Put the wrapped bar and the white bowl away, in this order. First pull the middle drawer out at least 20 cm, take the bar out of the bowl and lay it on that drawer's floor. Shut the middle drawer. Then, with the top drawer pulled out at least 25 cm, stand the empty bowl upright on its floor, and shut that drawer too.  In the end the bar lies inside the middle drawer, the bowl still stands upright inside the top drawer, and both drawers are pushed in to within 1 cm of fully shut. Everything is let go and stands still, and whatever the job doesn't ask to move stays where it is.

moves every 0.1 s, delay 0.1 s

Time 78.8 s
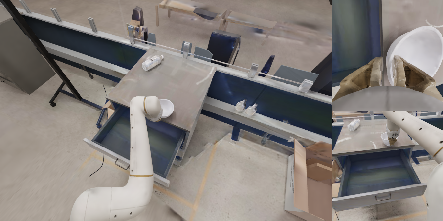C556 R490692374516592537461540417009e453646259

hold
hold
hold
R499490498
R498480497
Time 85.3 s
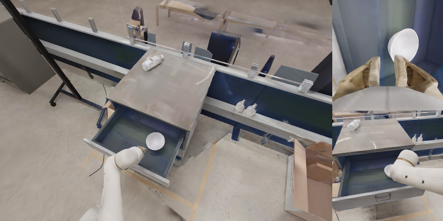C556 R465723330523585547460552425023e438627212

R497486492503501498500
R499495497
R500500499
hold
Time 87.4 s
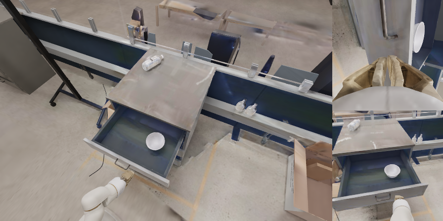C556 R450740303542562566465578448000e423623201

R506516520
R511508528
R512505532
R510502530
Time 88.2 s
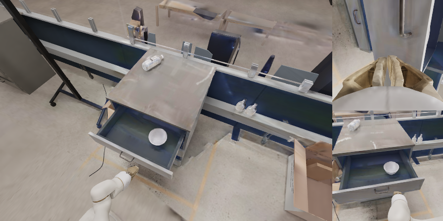C556 R454744312543563565466578448000e434627211

hold
hold
hold
R504500508
R508501516
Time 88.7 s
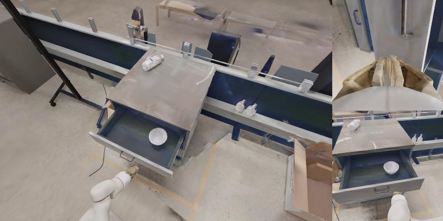C556 R455744312543563565466578448000e435627211

R508503519
R506504518
R505503515
R504503513
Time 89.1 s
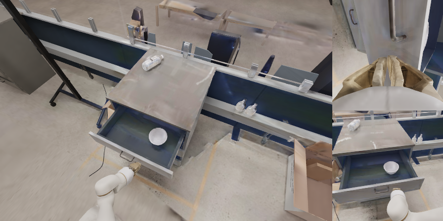C556 R458744318543562565466578448000e439629215

R505502512
R505502513
R506501517
R508501519
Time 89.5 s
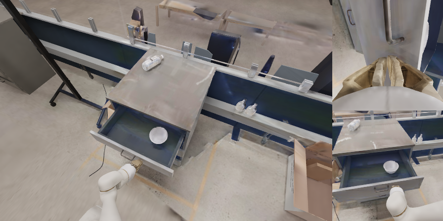C556 R460745323543563565466578448000e442631219

R509501522
R510501524
R512501529
R514501533
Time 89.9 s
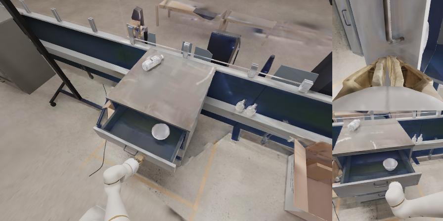C556 R464745331543563565466578448000e446633224

R513501531
R513501531
R513502533
R514502534
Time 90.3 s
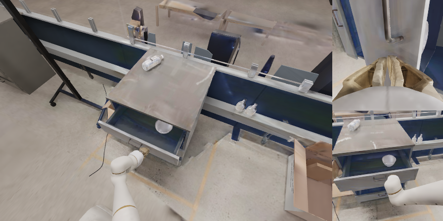C556 R470745343543563565466578448000e450637232

R514502534
R514502534
R514502534
R513502532
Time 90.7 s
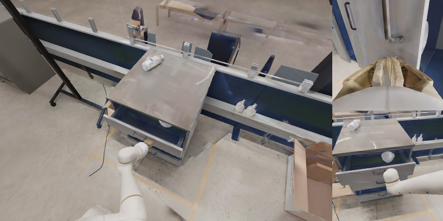C556 R476745357543563565466578448000e454641241

R511502528
R509502524
R508502520
R506502516
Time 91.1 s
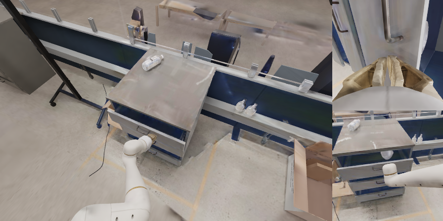C556 R481745367543563565466578448000e455644248

R503502509
R502502508
R503501509
R503501509
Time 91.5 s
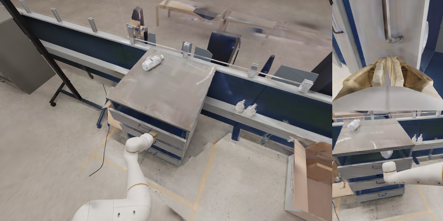C556 R483745370543563565465578448000e456646250

R502501507
R502501507
R502501507
R502501507
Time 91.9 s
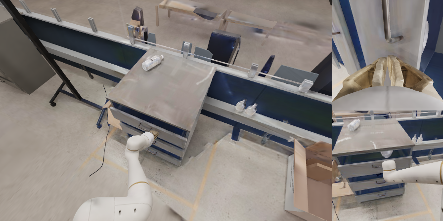C556 R484745373543563565465578448000e456647252

R502501507
R501501505
R500501503
hold
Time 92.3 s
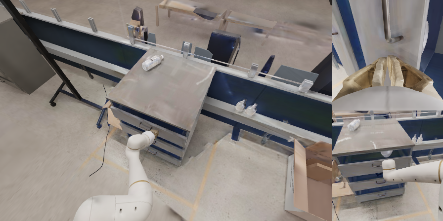C556 R484745374543563565465578448000e456647253

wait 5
R495492492500500500514
R490483485500500500512
R486470476500500500528
R484463471501500499520
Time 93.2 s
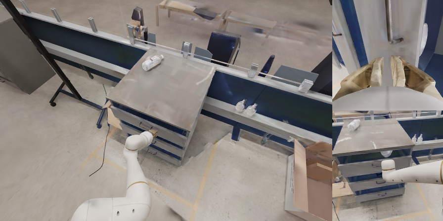C556 R481742371542564565465577447016e454644250

R484459469501501499529
R484460469501501499520
R488466475501500499520
R492474480501501499511
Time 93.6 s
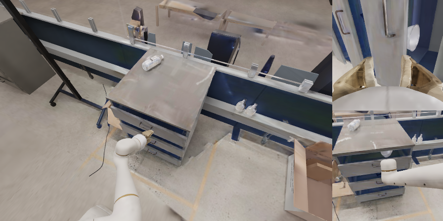C556 R473729360542563565465577447052e449635237

R497486489501501499506
R500494495
R501499497
R501499498
